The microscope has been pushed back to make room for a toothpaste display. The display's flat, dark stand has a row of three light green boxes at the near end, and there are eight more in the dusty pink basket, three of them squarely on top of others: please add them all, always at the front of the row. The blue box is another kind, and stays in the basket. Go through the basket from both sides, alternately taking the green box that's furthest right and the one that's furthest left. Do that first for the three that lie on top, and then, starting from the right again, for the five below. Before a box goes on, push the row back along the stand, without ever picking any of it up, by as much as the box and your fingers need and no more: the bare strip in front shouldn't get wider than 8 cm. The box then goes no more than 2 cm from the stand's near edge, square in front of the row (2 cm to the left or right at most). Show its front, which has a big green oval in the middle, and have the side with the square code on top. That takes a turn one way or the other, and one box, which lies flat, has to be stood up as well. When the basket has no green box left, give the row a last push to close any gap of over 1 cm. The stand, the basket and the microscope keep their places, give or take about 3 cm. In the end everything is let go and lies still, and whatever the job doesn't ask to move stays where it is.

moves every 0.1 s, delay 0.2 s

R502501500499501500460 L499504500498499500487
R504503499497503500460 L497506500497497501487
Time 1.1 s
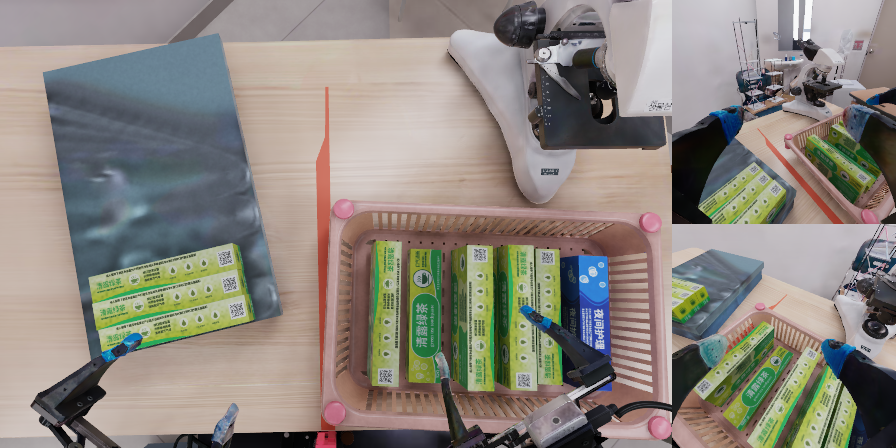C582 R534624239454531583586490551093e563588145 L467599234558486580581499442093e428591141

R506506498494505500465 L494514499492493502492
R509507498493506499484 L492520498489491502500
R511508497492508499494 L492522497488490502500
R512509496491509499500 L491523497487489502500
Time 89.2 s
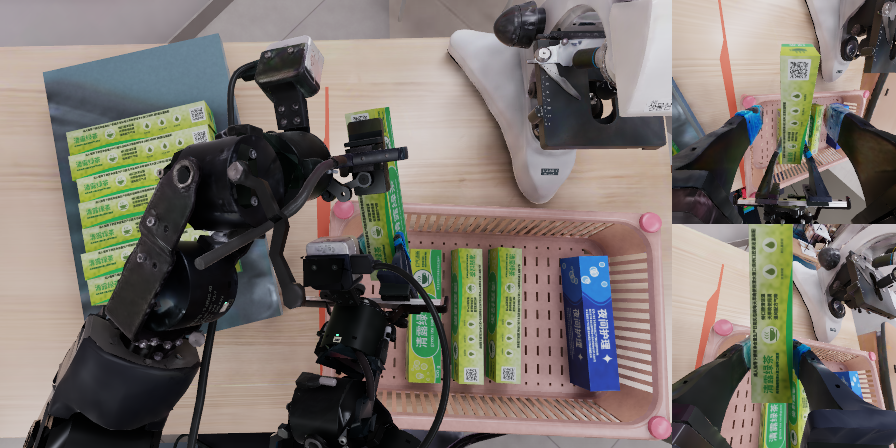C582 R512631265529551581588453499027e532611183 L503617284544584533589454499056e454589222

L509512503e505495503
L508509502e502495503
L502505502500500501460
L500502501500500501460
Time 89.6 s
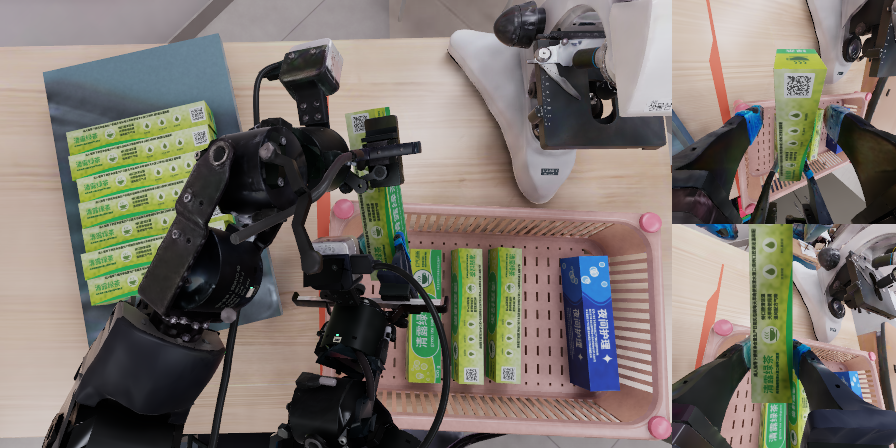C582 R512631265529551581588453499027e532611183 L507623286545584531588453499056e457587223

L502499499500501500460
L500501500500501501472
L500501500500500501475
L500501500500500501475
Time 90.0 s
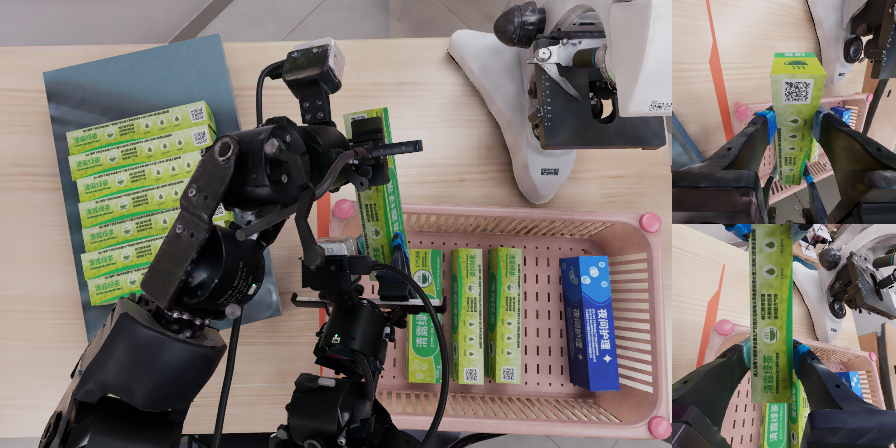C582 R511631265529551581588453499027e532611183 L507623287545584531588453499026e458586223

L500500500501501500475
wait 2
R500500500500500499526
R500500500500500499526
R500501500500500500521
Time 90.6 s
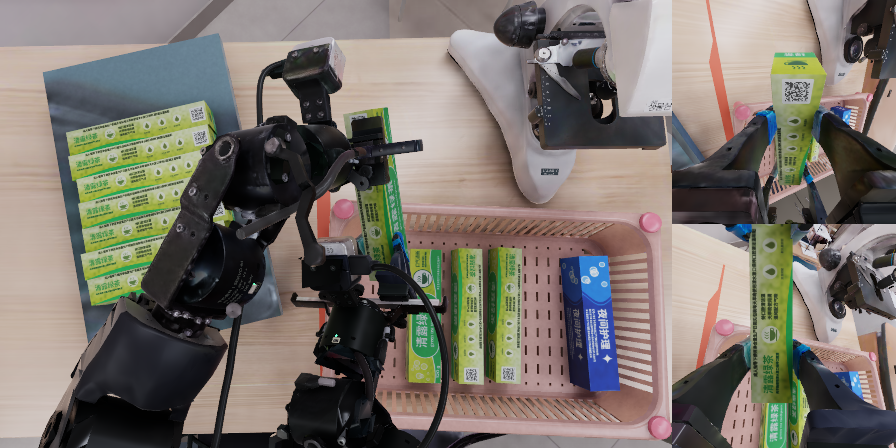C582 R511631265529551581588453499028e532611183 L507623287545584531588453499026e458586223

R499504498499500501505 L503499498
R499504498 L503499498
R499503498 L502499499
R500502499
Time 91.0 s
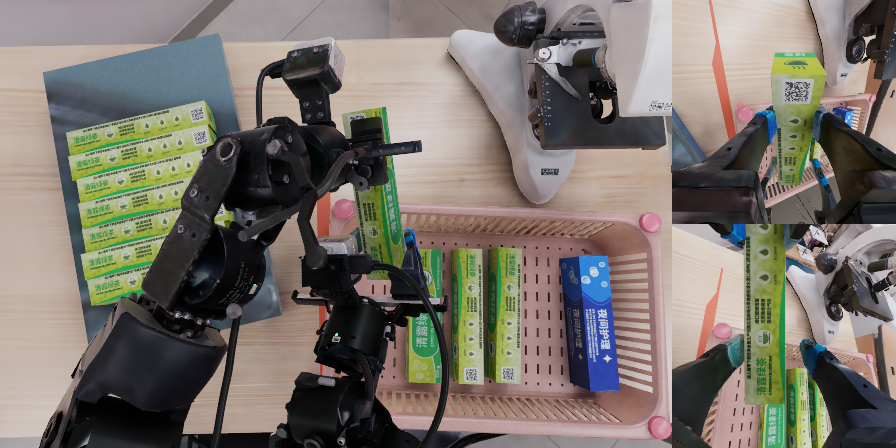C582 R511630266529550582588452498051e532611183 L507624287544584532589454498026e458586223

R499499495
R497496492
R494490483 L497502502501500502490
R491486477 L495503505503501504490
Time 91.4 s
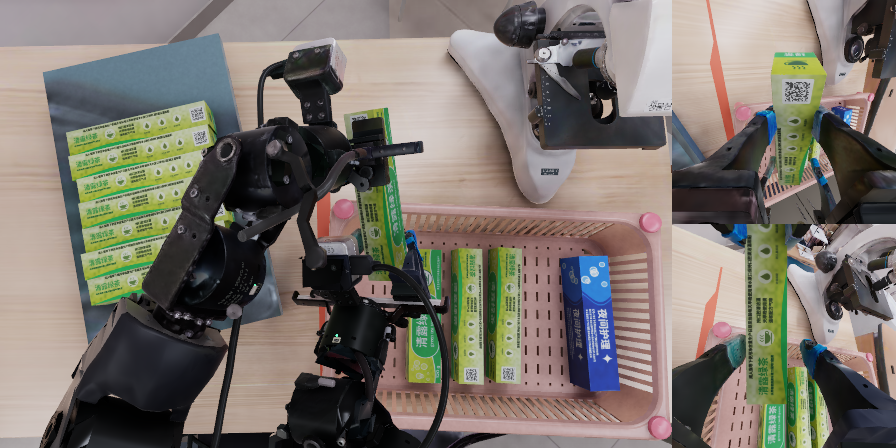C582 R512630265530550581588452497051e532611182 L507623287544584532589454498026e458586223

R496482478497498505500 L488505509507505508490
R505478481496497509500 L481507513510507511490
R517480487496498510493 L476504511510508512490
R523487489495499510493 L475501507509510512490
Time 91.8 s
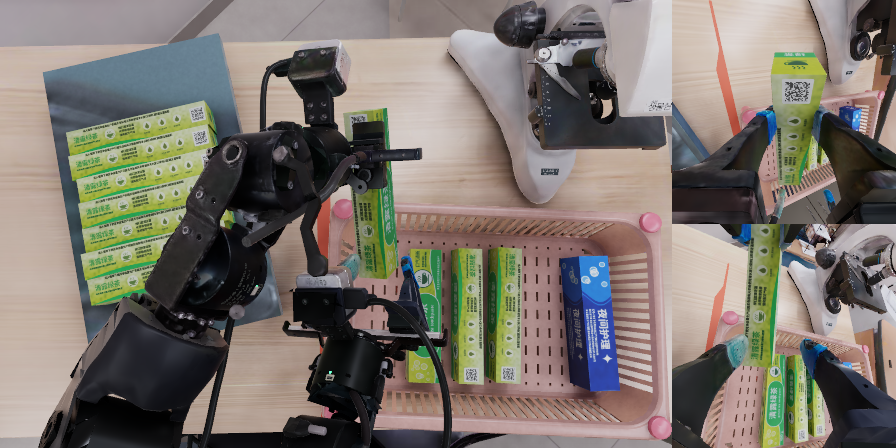C582 R510624257526553580589455500051e533611178 L506625288541585534591460490026e457586223

R527493490495500508500 L476497500507513512490e478493503
R528496489496500508500 L477495495505514512490e477492502
R530501488495501507500e516496480 L476492491504515511490
R531504487496501506500e514494477 L478491489503515510490
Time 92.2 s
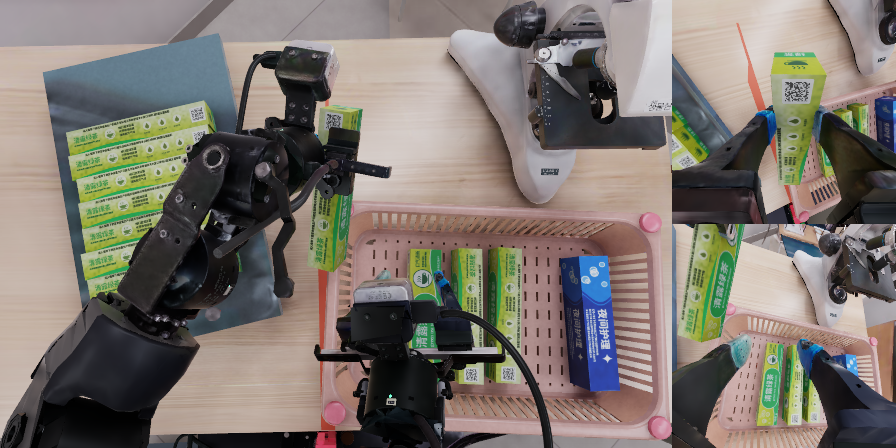C582 R518621253516562576595468506046e540611174 L497627288534587536593475472026e451585224

R530509486496502505500 L479491486502515509490
R530513486496502503500 L479492484502515509490
R528516486496502504500 L479493482501516509490
R528517485496502503500 L480494479499516508490
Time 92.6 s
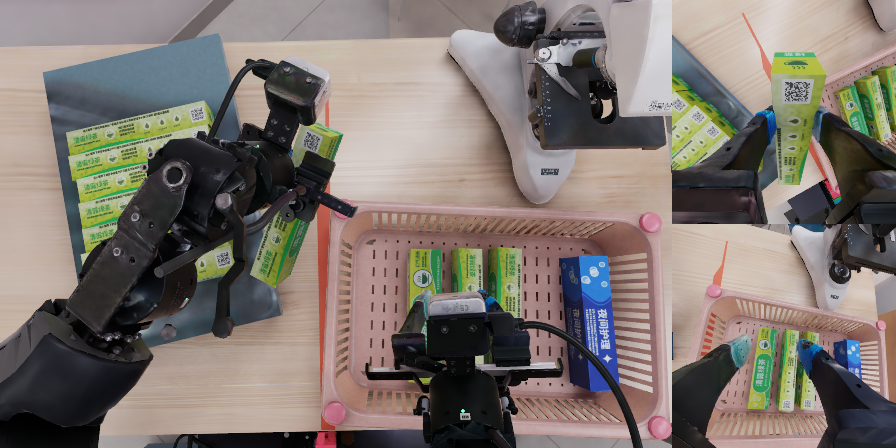C582 R529623248511569572597478506046e547608166 L490624282530591530587487452027e442584223

R529519485495503503500 L479496477499516508490
R528521485495503503500 L478497477499516508490e475487495
R527523484495503503500 L478501475498517509490e475485495
R526524483494504503500 L476502476499517510490
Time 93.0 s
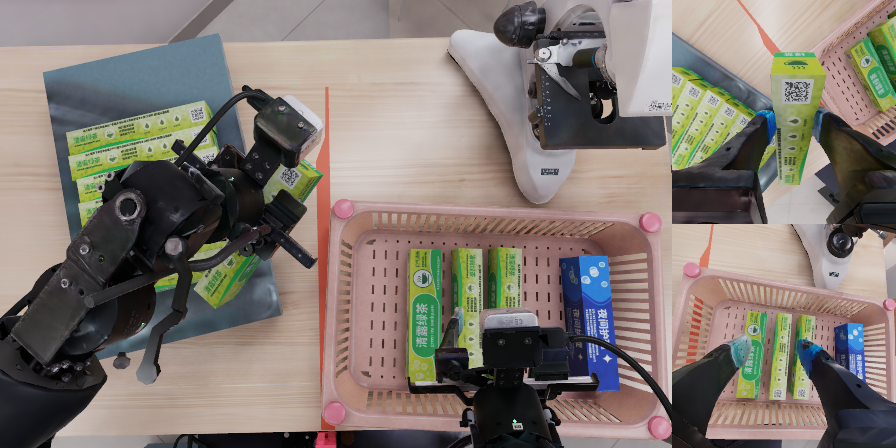C582 R539630243508573568599485505046e553603158 L483623272526594521574494433027e434582220

R525524484494504503500 L477504475498516509490
R525524484495504503500 L478508474498515509490
R523525484495505504500 L478514474497515509490e483492491
R522524484494505504500 L477518473496515510490e484493491
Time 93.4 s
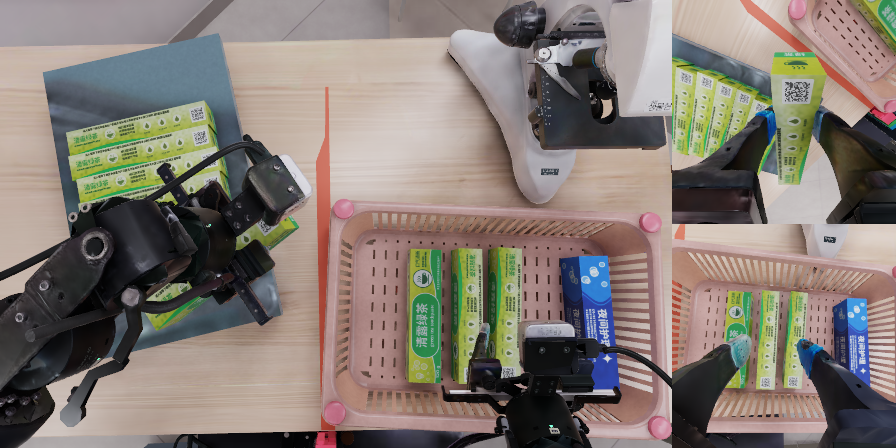C582 R548639238506578563600491501046e555599152 L475624261519597512556499417027e426579217

R514515490496503502500 L483511485498509507490
R510513493497502501500 L485512488499507506490
R506515495498501502500 L482519485499509508490
R506514495 L483520483497509508490
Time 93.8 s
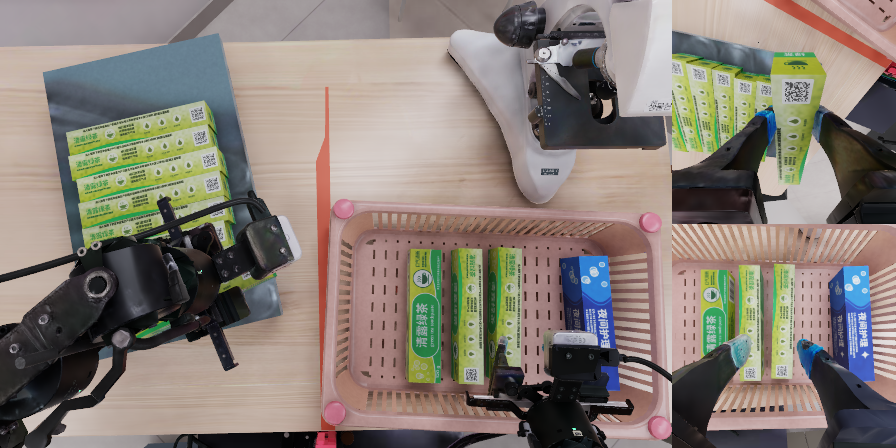C582 R554647233505582557600496496046e556598150 L468629252511599505540500409027e421577214

R504511497499501501500 L486519486497507506490
R503508498 L487517491499505506490
R503507498 L487516493499504506490
R502505499499501501500 L490514492499504505490
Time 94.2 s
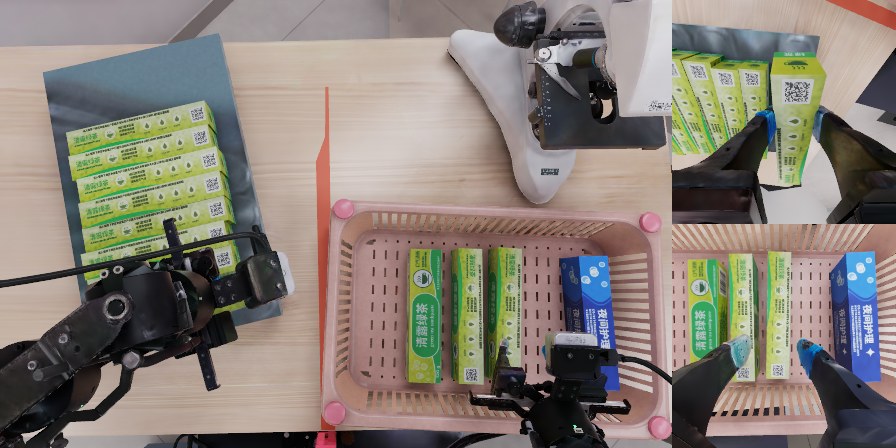C582 R556651232505583556600497495046e556598150 L463636246503600501530500404027e420578212

R501505499 L491511495499503504490
R501503500 L493508497499502503490e500508495
R500503500 L494506499e500509495
R499503501 L494506499500500502490
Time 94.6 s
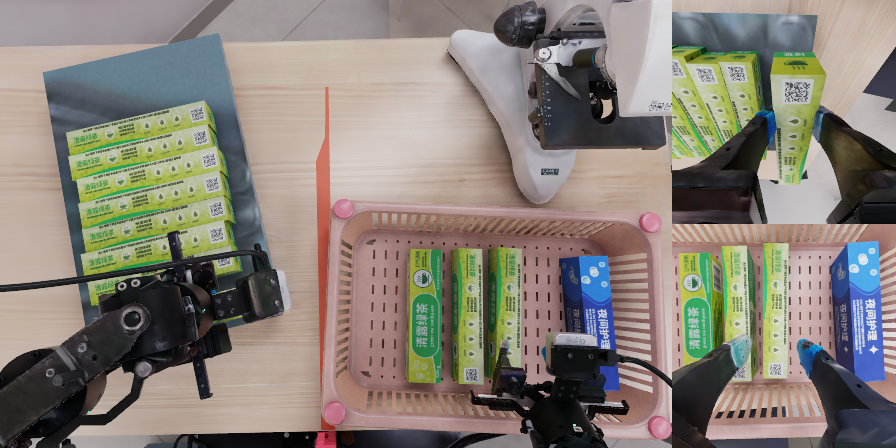C582 R557653231505584555600498494046e555598150 L461641243498600499524499403027e419580211

R499503501 L494507499500501503490
R499503501 L494507499500501503490
R499504501 L494507499
R498503501 L496505500
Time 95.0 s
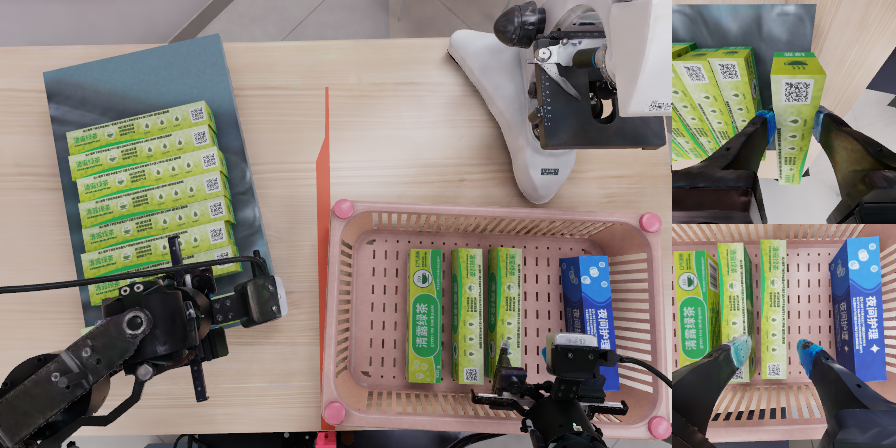C582 R558654231505584555600498493046e555598150 L459643242497600498523499403027e420582210

R498501501 L496502501
R498500501 L496501502
L497501502
L497501502
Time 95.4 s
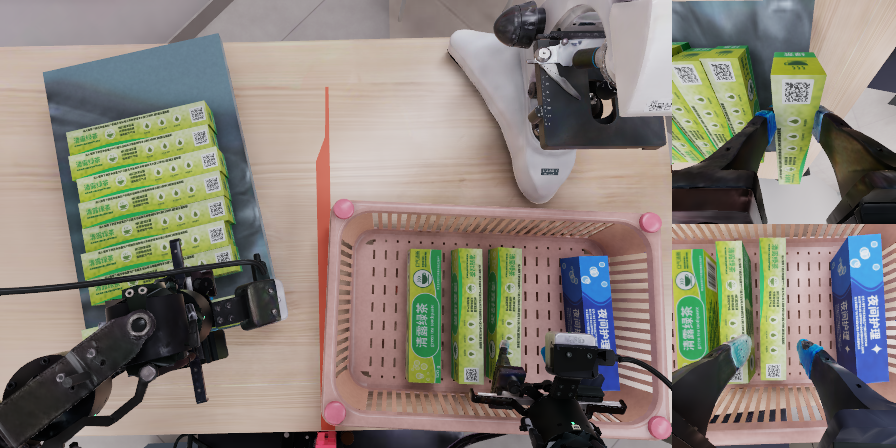C582 R558655231505584555600498493046e555598150 L459644242496600498522499402027e420582209

L497501502
L498501501
hold
hold
hold
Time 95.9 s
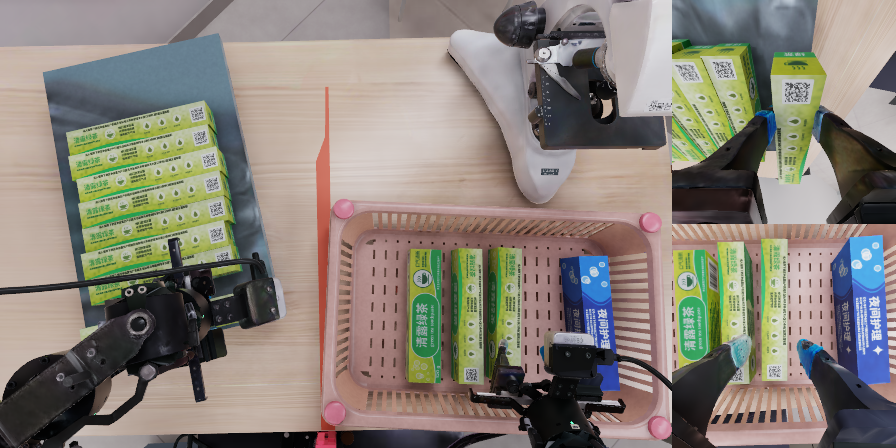C582 R557655231505583555600498494046e555599150 L458645242495600498522499402027e420583209

R499507499 L500505500500501501490
R499514499500500501500 L500509500
R498523498 L501515499499500501490
R499526498499501501500 L502519500
R498527498 L502518499
R500524499 L501515499e507513496
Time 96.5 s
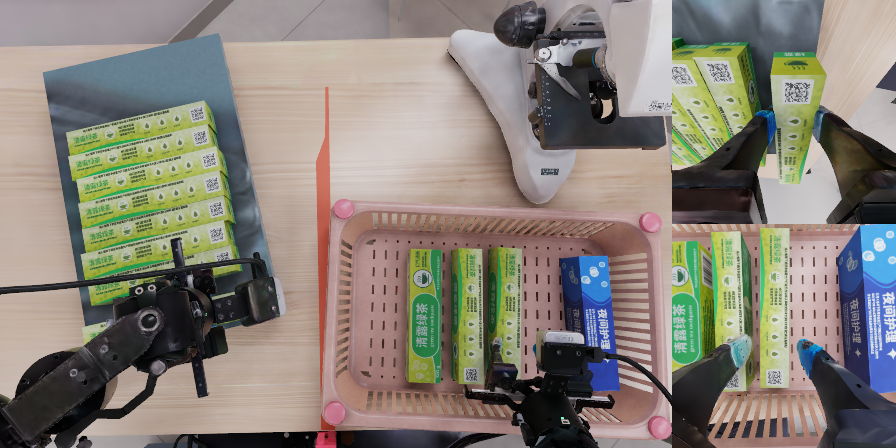C582 R557661231504583555600499494046e554600151 L457649242493600498522500402027e421584209

R500518499 L501510499e505512495
R499514498 L503507499
R498508498499499501460 L503503500500500500515
R498504498499499501460 L502502500500500500515
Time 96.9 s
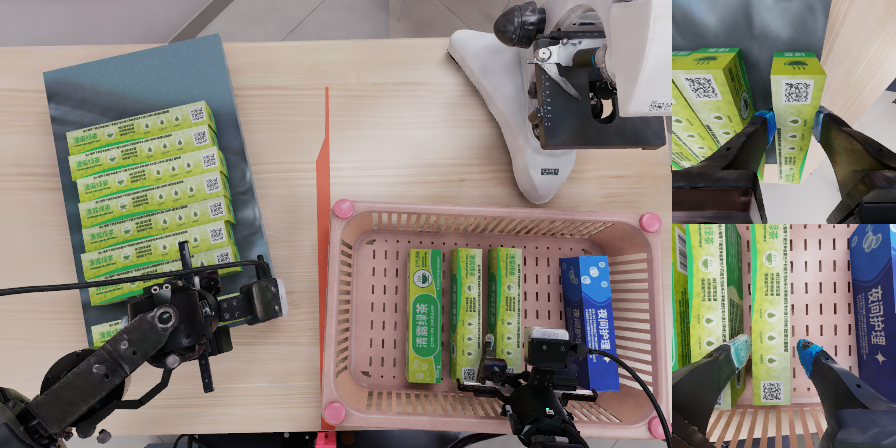C582 R557669232505583555600499493045e552602154 L457654242492600498522499402027e422588208

R501500500500500500469 L502502500500500500512
R501500500500500500474 L502501499
R501500500500500500475 L502501499
R501500500500500500475 L502500499
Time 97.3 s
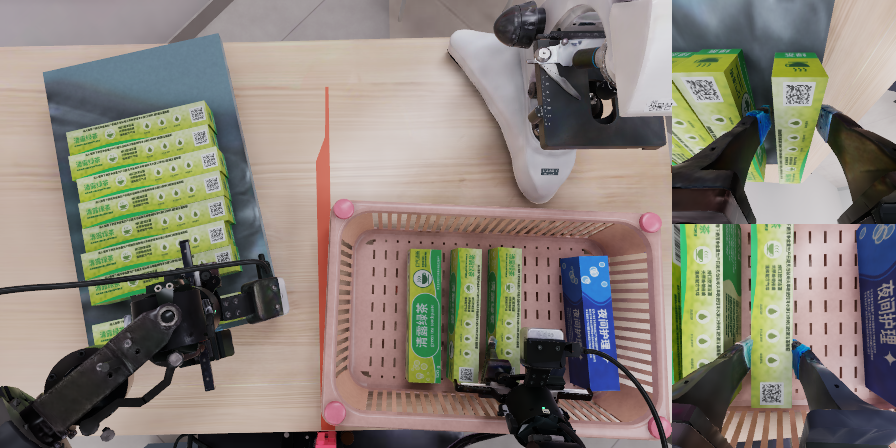C582 R557671231504584555600500494026e552602154 L457655242492600498522500402040e423588208

hold
R500493500 L502491499
R500485500 L501482499
R500470500 L502474500502499498500
R504459502 L499469504504497499500
R504455503 L498480501505493498500
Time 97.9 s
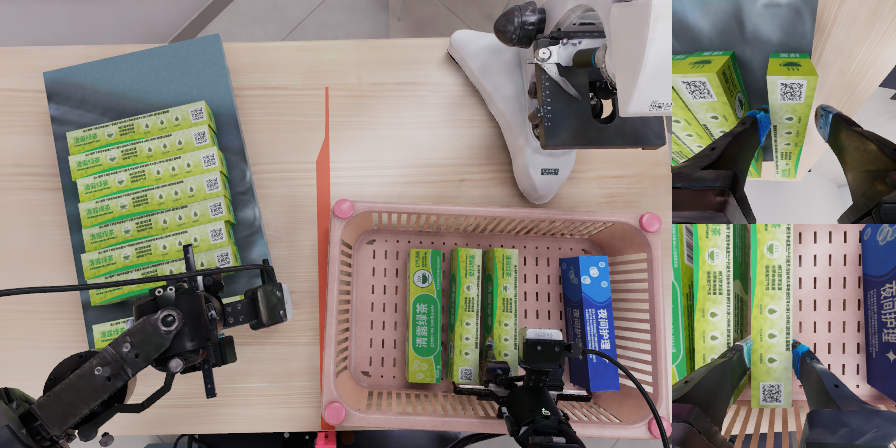C582 R555668230502585553600501495026e552601153 L458651241492600496521498402040e422588208

R503456503 L498491498506490497500
R503462502 L497498496505490497500
R503466503 L497501493506489497540
R502468502 L497501492508486496540
